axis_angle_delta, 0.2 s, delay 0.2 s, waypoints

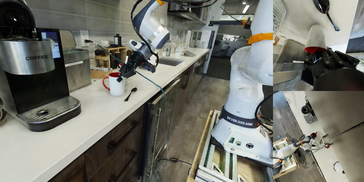R 533 116 100, 36 60 -72, -88 47 -5, 9. Camera 85 642 342, 49 -77 -40, -83 -56 6

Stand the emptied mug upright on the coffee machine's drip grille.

position: -0.3 2.7 6.1; rotation: 0.65 0.09 0.75 0.4; gripper: 0.0
